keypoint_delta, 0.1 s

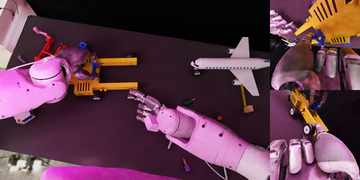R -10 740 211, -89 4 46, 0 -100 8, 43, tips -51 -71 200, -49 -125 200, -26 -78 97, -6 -81 91, 13 -87 80. L -149 689 294, 27 96 -1, -15 5 99, 42, tips -52 73 194, -54 126 195, -28 80 95, -9 83 91, 11 89 80. Camera 802, 0 95 30, 100 0 0

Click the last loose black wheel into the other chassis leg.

R500499503499458503499543497t500500500 L500500500506498459494502541t500499500i500501500r500500500
